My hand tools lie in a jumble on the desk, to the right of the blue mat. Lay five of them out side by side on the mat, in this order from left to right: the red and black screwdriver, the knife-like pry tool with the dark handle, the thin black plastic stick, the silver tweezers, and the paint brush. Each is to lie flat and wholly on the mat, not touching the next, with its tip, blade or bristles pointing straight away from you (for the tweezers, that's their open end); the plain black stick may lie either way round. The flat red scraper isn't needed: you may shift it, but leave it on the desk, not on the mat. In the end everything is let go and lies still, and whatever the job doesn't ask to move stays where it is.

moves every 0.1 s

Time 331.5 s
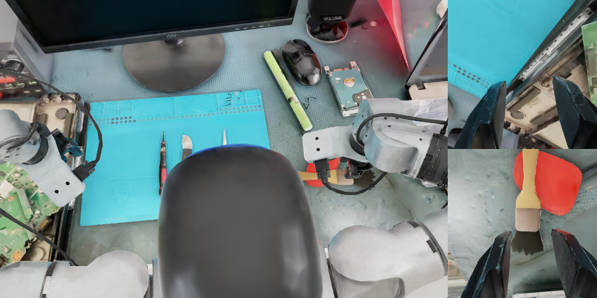C565 R556656313504600502499498600032e581598283 L434651314508597522421519442036e425601261

R503502498
R502502498
R502502498
R502502498
R501502498
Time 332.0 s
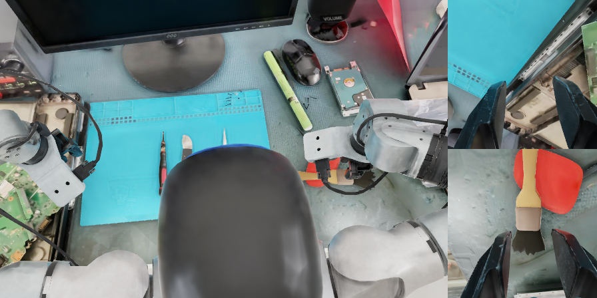C565 R557657312504600501501499600032e581598283 L434651314508597522421519442036e425601261

hold
hold
hold
hold
R503500499500500500520
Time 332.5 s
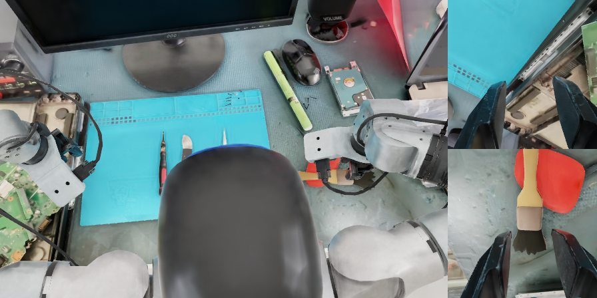C565 R557657312504600501501499600032e581598283 L434651314508597522421519442036e425601261

R505501499500500500520
R508507500500500501511
R508512500
R506517501
R503519501
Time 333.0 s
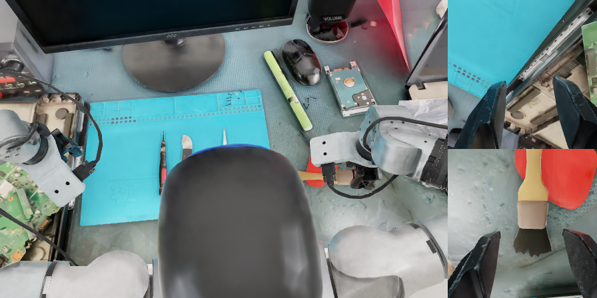C565 R560662312503600500502500600051e582599281 L434651314508597522421519442036e425601261

R501520501
R501519501
R500514501
R500510501
R500505501
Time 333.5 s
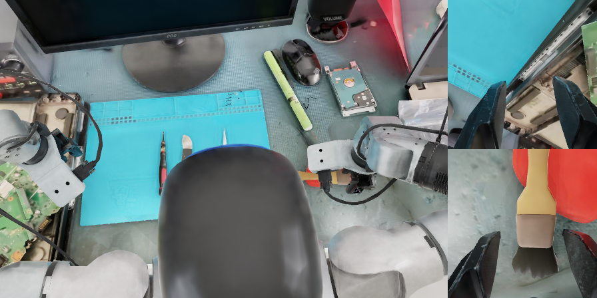C565 R560668311503600500502500600051e582602283 L434651314508597522421519442036e425601261

R500502501
hold
hold
R500500501500499500460
R500500501500499500460
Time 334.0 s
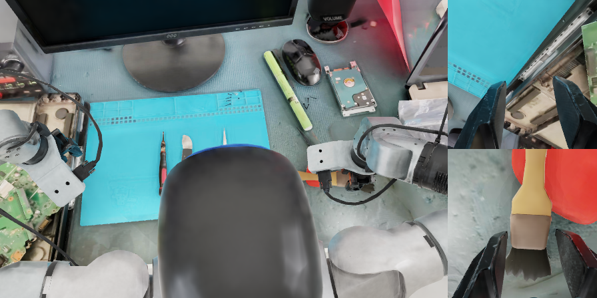C565 R560669312503600500502500600038e582602283 L434651314508597522421519442036e425601261

R500500501500499500461
R500500501501500500464
R500500501501500500464
R500500501501500500464
R501493501
R501487501
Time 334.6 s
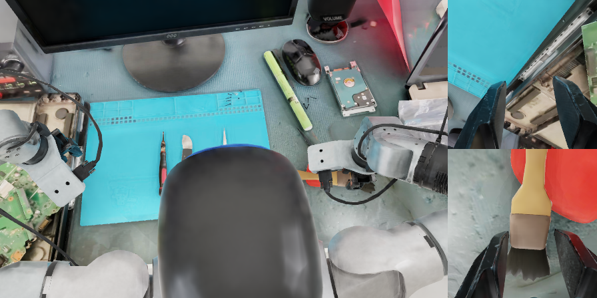C565 R561668312503600501502499600037e582601283 L434651314508597522421519442036e425601261

R500476500
R498469499
R498471499
R498477498
R498487498
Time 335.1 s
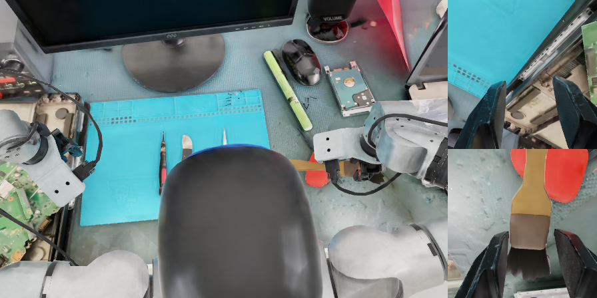C565 R561658312503600502502498600037e582597280 L434651314508597522421519442036e425601261

R499493498
R499497499
R499498499
R499498499
R499498499
R499498499
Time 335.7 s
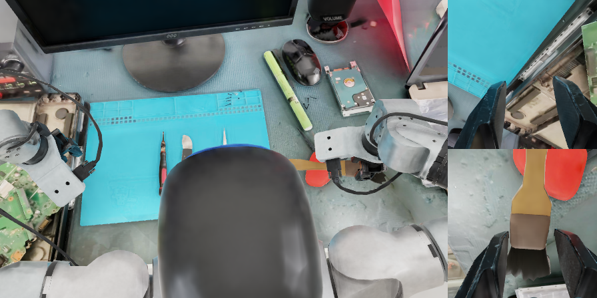C565 R561657312503600501502499600037e582597279 L434651314508597522421519442036e425601261

hold
hold
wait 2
R497497501
R493493502500499500490
R484490506500488500490
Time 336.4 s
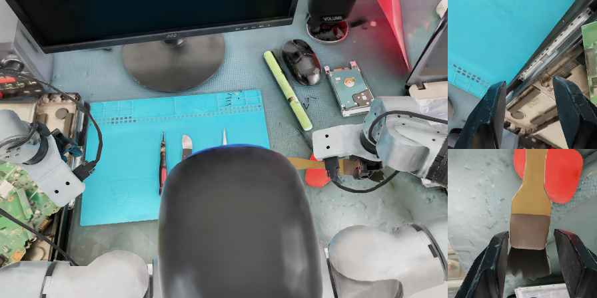C565 R559655312502600501500499600037e582597280 L434651314508597522421519442036e425601261

R477489509500478499490
R470490516502467498490
R466492519502463498490
R461496523502458498490
R458498526503454497490
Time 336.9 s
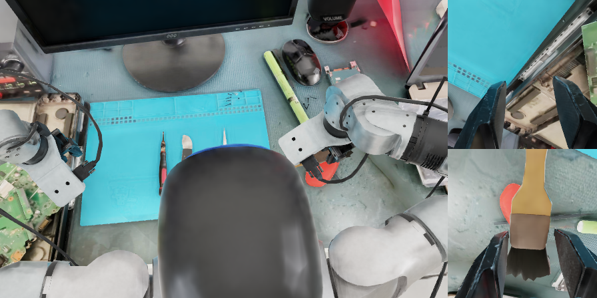C565 R543651319501600503450498586037e577600291 L434651314508597522421519442036e425601261

R456502528503451497490
R456505529503450497490
R457510529503451497490
R458512530504452498490
R463517527504455498490e460505524
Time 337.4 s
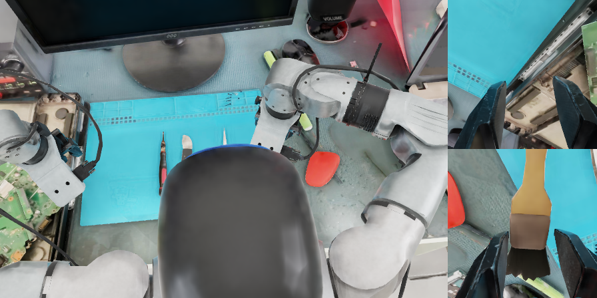C565 R522655331499600506404497529037e562605305 L434651314508597522421519442036e425601261

R467521525503457498490e459505520
R478527518502467498490
R485531513501476498490
R495525509501488499490
R498521505501495499490
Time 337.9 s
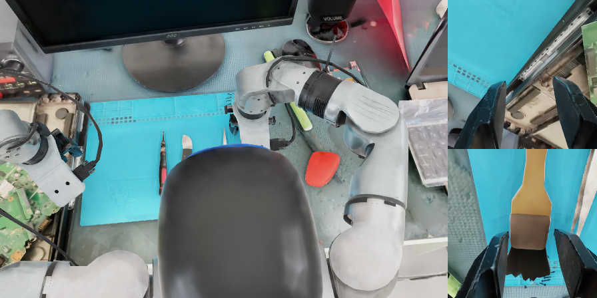C565 R512667337497600507401497489037e549610311 L434651314508597522421519442036e425601261

R501511503
R499504501
hold
hold
R499500501500499500514
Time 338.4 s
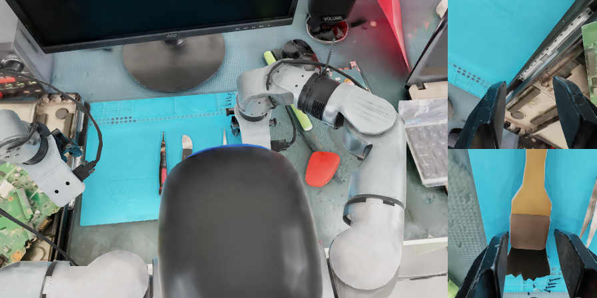C565 R513668337497600508401498489037e549611311 L434651314508597522421519442036e425601261

R499500501500499500514
R499499501501499500512
R498499500
hold
hold
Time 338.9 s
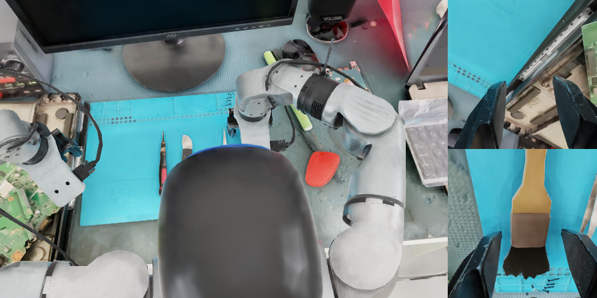C565 R512669337497600508401498489049e549611311 L434651314508597522421519442036e425601261

hold
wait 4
R501492500500500500506
R502485499500500500506
R510472493499511500500
R515462487497521502500
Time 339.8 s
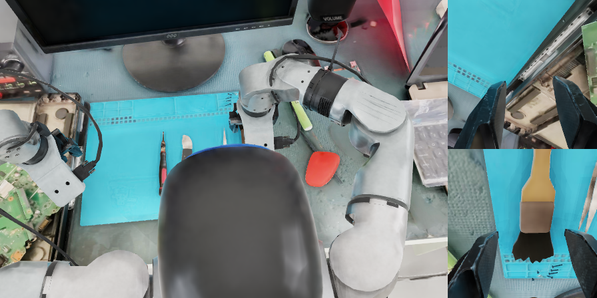C565 R514664338499599510400500491054e551608310 L434651314508597522421519442036e425601261

R529463476497532503500
R538469466496536503500
R547483459496539502500
R548495457495538502500
R545508460496535502500e535489459
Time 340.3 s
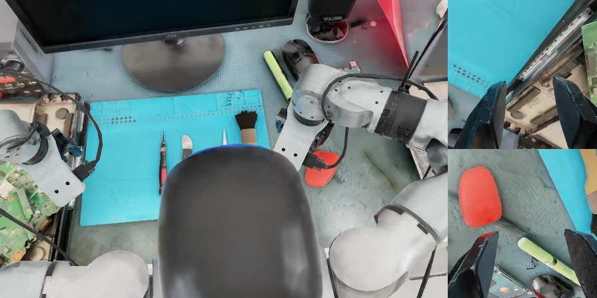C565 R537652325502600508413498549054e572600297 L434651314508597522421519442036e425601261

R539515466497532502500e526492462
R526522475496524501500
R515523483496517501500
R505515492497509501500
R504508496498505500500
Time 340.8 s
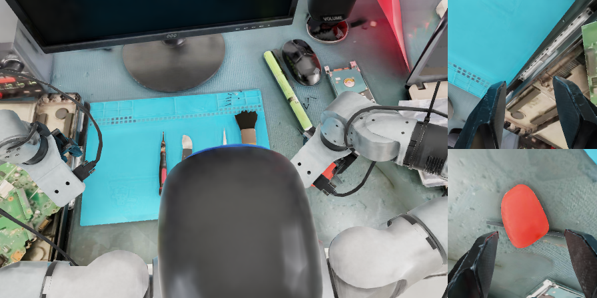C565 R546658317502600505430498572054e579598288 L434651314508597522421519442036e425601261

R502504497
R501504496
R501504496
R501503497
R501502498
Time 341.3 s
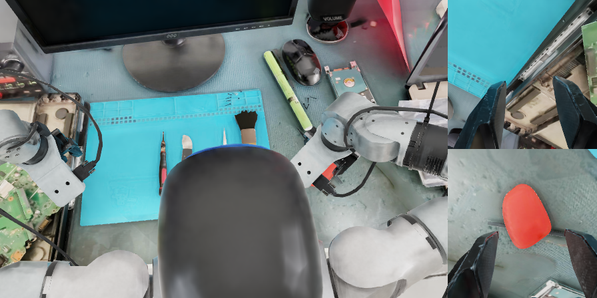C565 R546658317503600505432498573054e579598288 L434651314508597522421519442036e425601261

R500502498
hold
hold
hold
hold
R500504500500500500520
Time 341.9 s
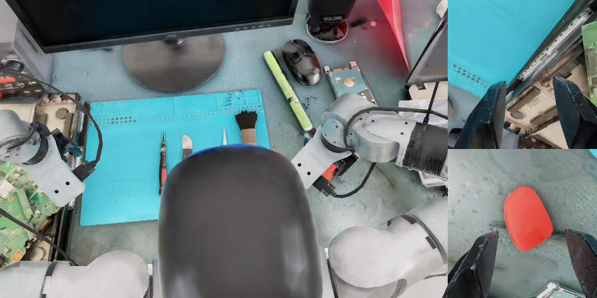C565 R546659316502600503432499573058e579599288 L434651314508597522421519442036e425601261

R500507500500500500520
R501514501500500501512
R501518503
R502521504
R501521504
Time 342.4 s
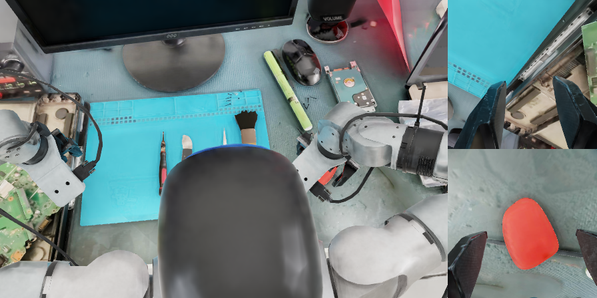C565 R545666315501600501432500573074e578601290 L434651314508597522421519442036e425601261

R503517504
R502513504
R502507504
R501503503
R502501502
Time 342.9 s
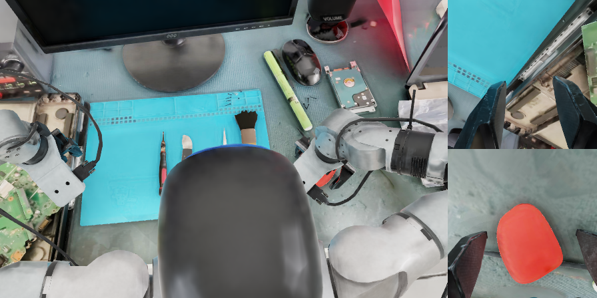C565 R546670316501600502432499573074e578603291 L434651314508597522421519442036e425601261

R502501502
R502501502
R502501502
R502501502
R502501502
R502501502501500499460
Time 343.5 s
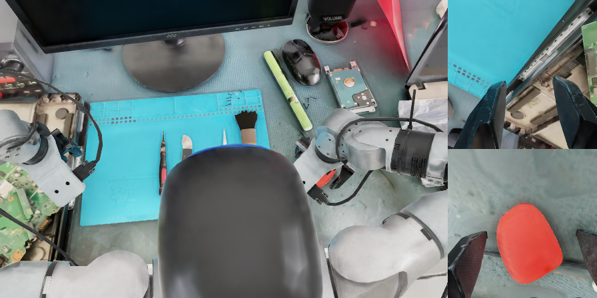C565 R546670316501600502432499573068e578603291 L434651314508597522421519442036e425601261

R502501501501500499460
R501501501501500499460
R501501500501500500460
R501501501501500500460
R501501501501500500460
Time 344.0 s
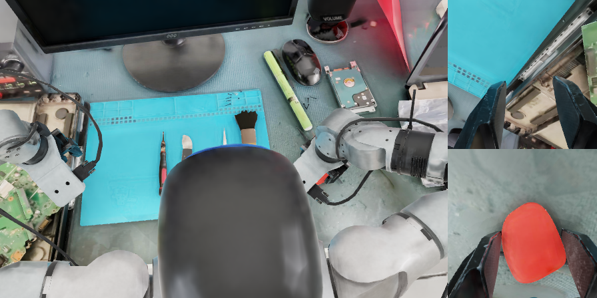C565 R546670316501600503432499573049e578603291 L434651314508597522421519442036e425601261

R501495501
R501488501
R501483501
R499479501
R498486500
R498492500
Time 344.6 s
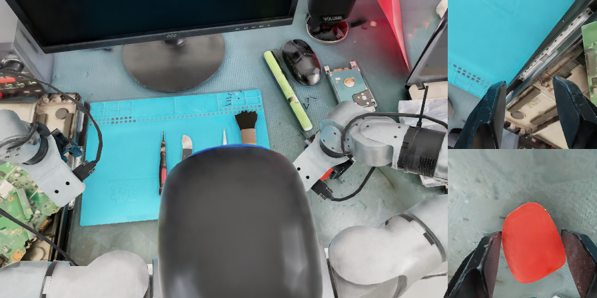C565 R547665317502600504432499574049e579601289 L434651314508597522421519442036e425601261

R498497500
R499497501
R499497501
R499497502
R499497501
R500498501
hold
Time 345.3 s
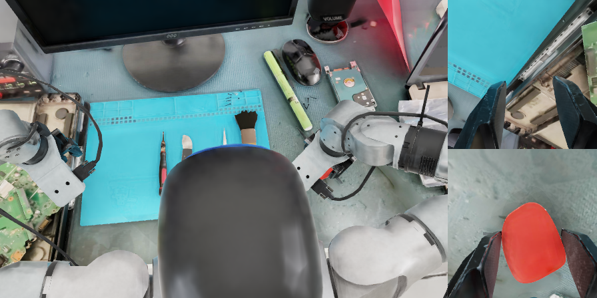C565 R546664317501600504432498573049e579601289 L434651314508597522421519442036e425601261

hold
hold
R497499494499500500490
R494498487499500501490
R488497474497499503490
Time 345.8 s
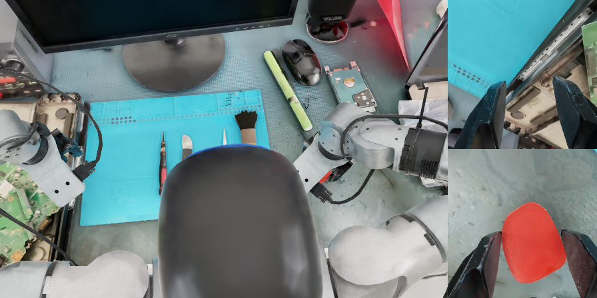C565 R545664314501600503432498573049e579600289 L434651314508597522421519442036e425601261

R484497465497498504490
R481504461496497505490
R481511461495497505490
R488518473496498503490
R494521484497499502490
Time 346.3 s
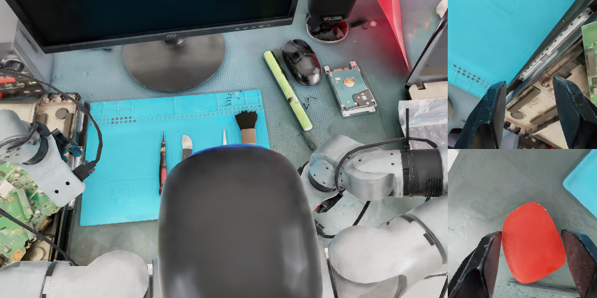C565 R539666300494600497429498571049e579601288 L434651314508597522421519442036e425601261

R500515494
R501508498
R501503499
R501503498
R501503498
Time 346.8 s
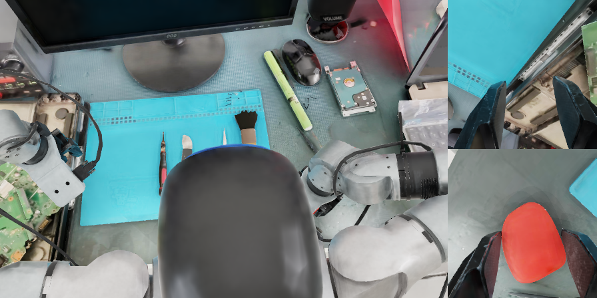C565 R539669300494600497430498571049e579603289 L434651314508597522421519442036e425601261

R501503498
R501502498
hold
hold
R500500499500500500514
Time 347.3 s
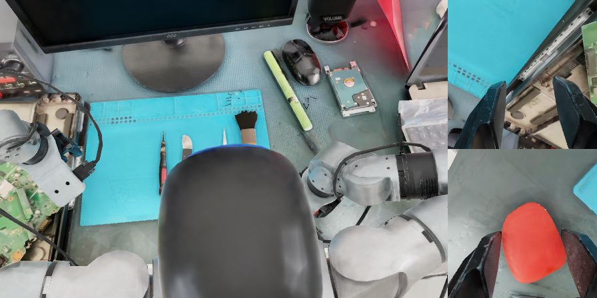C565 R539669300494600497430498571049e579603289 L434651314508597522421519442036e425601261

R500500499500500500514
R500500499500500500512
hold
hold
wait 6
R500493501
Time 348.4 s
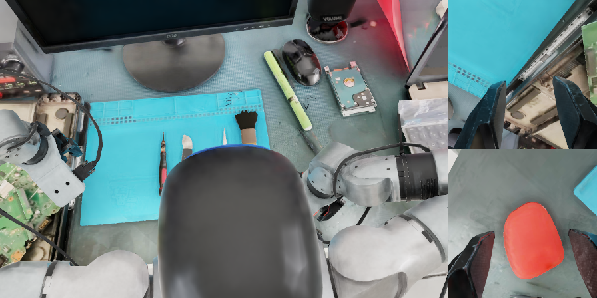C565 R539669299494600497430498571061e579603288 L434651314508597522421519442036e425601261

R501486502
R502477506503489501500
R502473509506479503500
R505473518511466503500
R506476525515458503500
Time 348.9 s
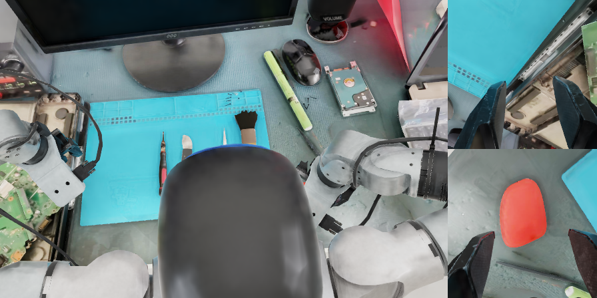C565 R540660304491599504414490550061e581597283 L434651314508597522421519442036e425601261

R510482532515452501500
R512487535513449500500
R514494537508449497500
R516498536504451493500
R516502533501457490500
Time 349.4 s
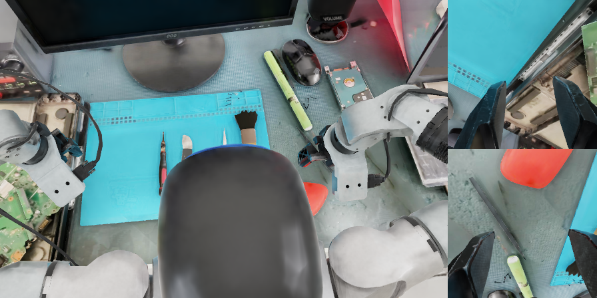C565 R544657319486599509403488477061e579598287 L434651314508597522421519442036e425601261

R517504530499464488500e481519536
R514505522498475490500e484518527
R509503516499484494500
R506498511501493497500
R502497506501497499500
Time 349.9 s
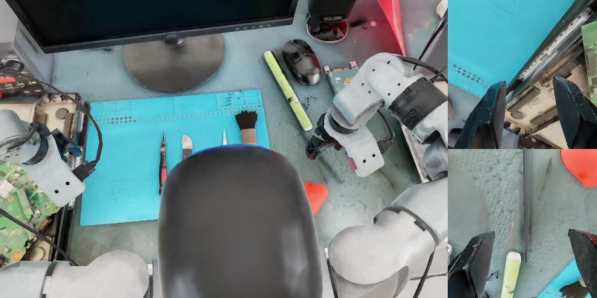C565 R548661326496600503415498448061e573604297 L434651314508597522421519442036e425601261

R500496504
R498496503
R497496503
R497496503
R498497503
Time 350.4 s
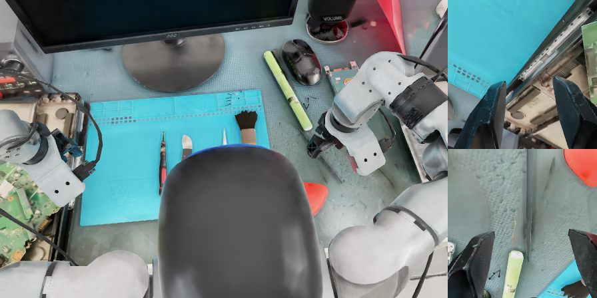C565 R548660327496600503415498448061e573604297 L434651314508597522421519442036e425601261

R498497502
R498498501
hold
hold
hold
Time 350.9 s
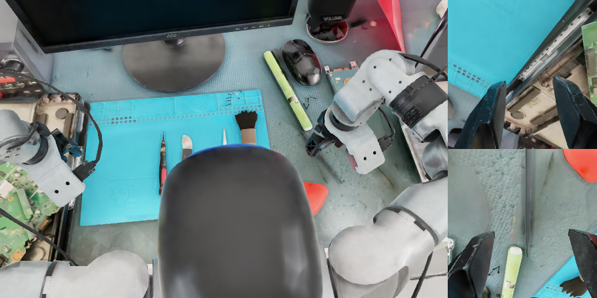C565 R547659327495600504415498447061e573604298 L434651314508597522421519442036e425601261

hold
hold
hold
hold
R501504500500500500463
R501507501501500500463
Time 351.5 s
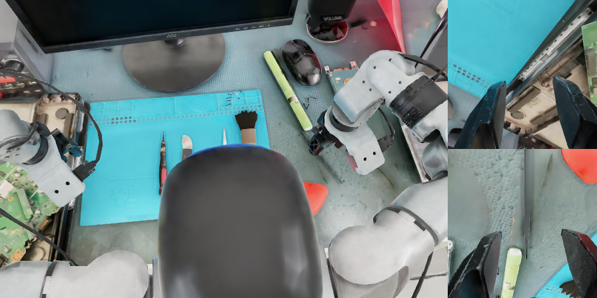C565 R547660327495600503415497448040e573604298 L434651314508597522421519442036e425601261

R501514502501500500475
R500518503501500500494
R500520503e499505501
R500520504e499503501
R502518502
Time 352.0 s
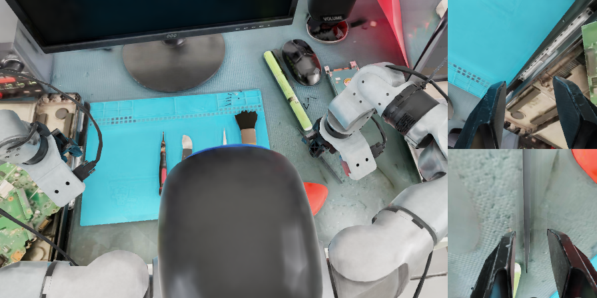C565 R547667327494600504415497448024e573607298 L434651314508597522421519442036e425601261

R502515501
R502509500
R501505501
R502502500
R502502500
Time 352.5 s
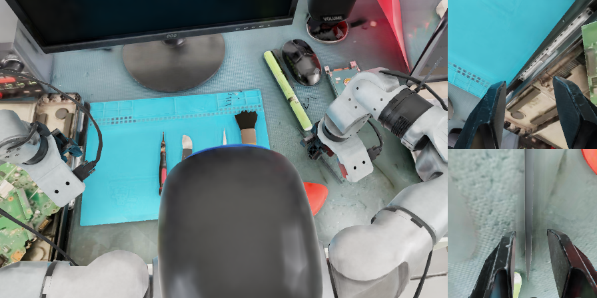C565 R547670327494600504415497448024e572608298 L434651314508597522421519442036e425601261

R502501500
R502502500
R502501500
R502501500
R502501499500500499476
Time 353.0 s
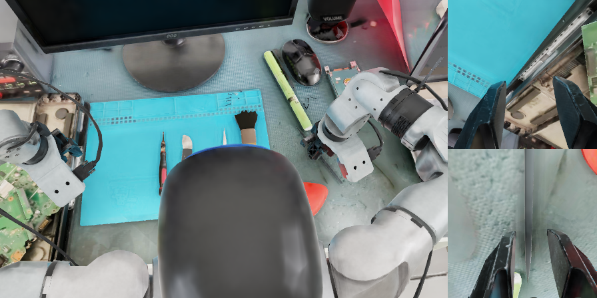C565 R547670328495600504415497448018e573608298 L434651314508597522421519442036e425601261

R501501500501500499475
R499501499500500500488
R500501498499500500495
R500501498499500500495
R499501498499500500495
